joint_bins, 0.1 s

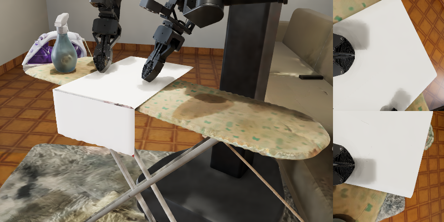R joints 27 -35 3 -114 -16 44 12, 300 -294 23, 47 21 -86, 43 -90 2, 0. L joints -21 10 -77 -87 65 28 58, 272 -133 25, 47 -23 -85, -42 -91 2, 0. Camera 1006 416 336, -76 -49 -42, -56 83 4

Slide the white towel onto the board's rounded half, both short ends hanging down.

128 131 131 126 129 128 125 0 129 134 128 123 128 128 128 0
